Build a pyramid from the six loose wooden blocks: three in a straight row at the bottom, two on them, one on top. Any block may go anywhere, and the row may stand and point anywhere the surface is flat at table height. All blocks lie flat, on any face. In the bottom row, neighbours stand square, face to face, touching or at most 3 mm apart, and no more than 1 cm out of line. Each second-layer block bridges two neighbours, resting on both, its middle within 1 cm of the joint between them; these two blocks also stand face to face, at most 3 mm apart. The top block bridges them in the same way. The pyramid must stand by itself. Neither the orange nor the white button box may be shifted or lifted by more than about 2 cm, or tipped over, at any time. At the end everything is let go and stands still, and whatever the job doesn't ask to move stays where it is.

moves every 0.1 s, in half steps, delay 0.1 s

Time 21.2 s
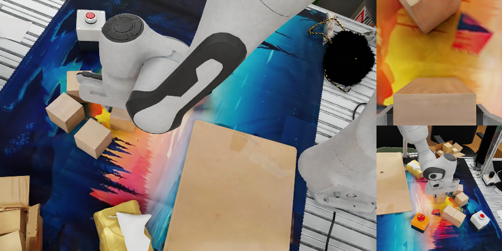C561 R491679348502600501599499485058e567544331

R492500501498500503460
R492500501498500503460
R494486501
R500474500
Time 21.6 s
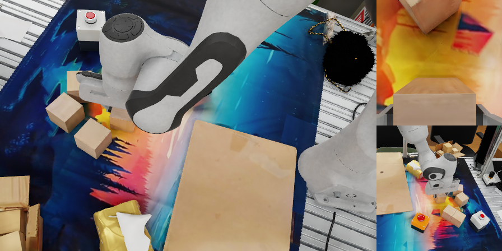C561 R490679348501600500599499484058e567544331

R509456502499492502490
R518440503499486502490
R527428508500476500490
R539422512498468499490
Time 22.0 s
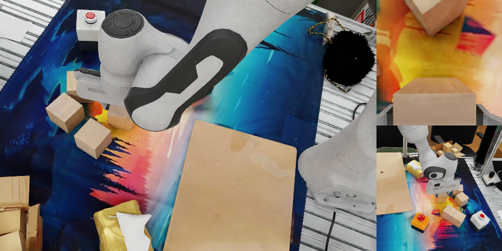C561 R489675349499600501599501488058e569542331

R547428518500462497490
R549436522500460497490
R544450521501464496490
R541460518501470496490
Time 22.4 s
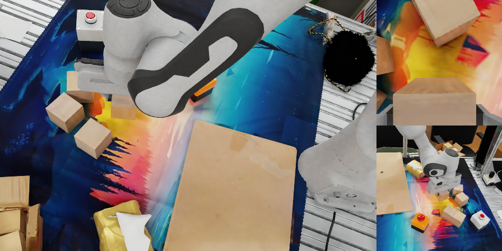C561 R491668352498600500600502504058e574539332

R536470512502476494490
R531476508504478495490
R528478506504480495490
R528480503504484495490
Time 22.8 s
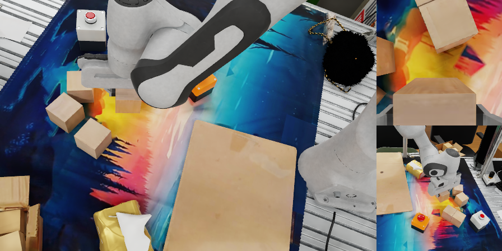C561 R492667354498600499599502511058e576538333

R526480502502488497490
R527478500502490497490
R527478500502492497490
R527478500502492497490
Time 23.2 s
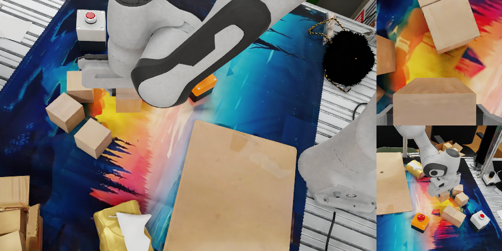C561 R492667355498600499599502514058e576538333

R527480500502492497490
R527480500502492497490
R526480499502492497490
R526480499502492497490
R526480499502492497490
R526480499502492497490
R527480500502492497490
R527480500502494497490
R526480499502494497490
R523482500502494497490
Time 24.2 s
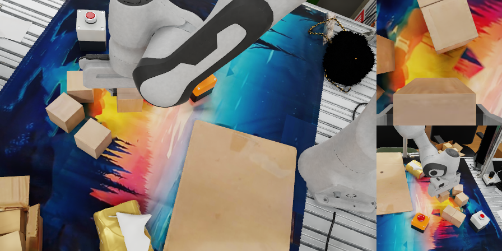C561 R493666355498600499599502515058e576537333

R520484500502494497490
R518486499501496496490
R518486499501496496490
R517486500502496497490
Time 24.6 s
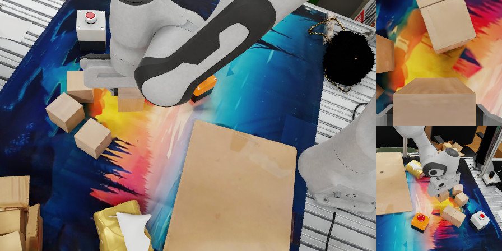C561 R493666355498600499599502516058e577537333

R517486500
R517486500
R517486500
R517486500
R517486500
R516486499
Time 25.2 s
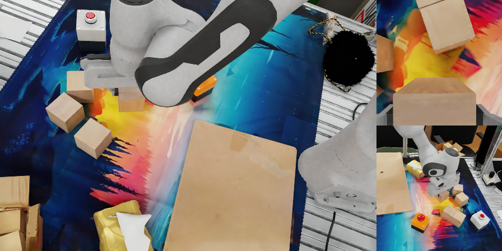C561 R494666355499600500599501516058e577536333

R511490498
R506494499
hold
hold
